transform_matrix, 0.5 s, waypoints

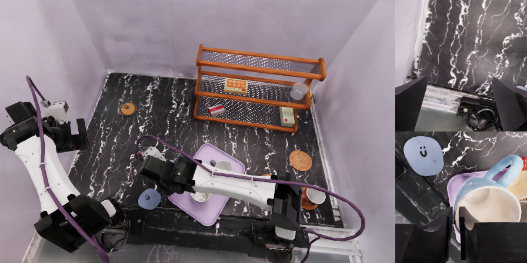R 116 118 145, 28 37 -89, 80 -60 0, 5. L 199 454 222, 49 13 -86, 27 -96 1, 89. Camera -93 7 893, 50 3 -86, 9 -100 1
right matrix: 0.531 0.801 0.275 0.116 0.711 -0.598 0.370 0.118 0.461 -0.001 -0.887 0.145; gripper: 0.005
left matrix: 0.828 0.267 0.494 0.199 0.233 -0.964 0.131 0.454 0.511 0.007 -0.860 0.222; gripper: 0.089

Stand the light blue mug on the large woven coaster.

right matrix: 0.535 0.787 0.308 0.120 0.682 -0.618 0.392 0.100 0.499 0.000 -0.867 0.243; gripper: 0.000
left matrix: 0.828 0.266 0.495 0.199 0.232 -0.964 0.130 0.454 0.511 0.007 -0.859 0.222; gripper: 0.090
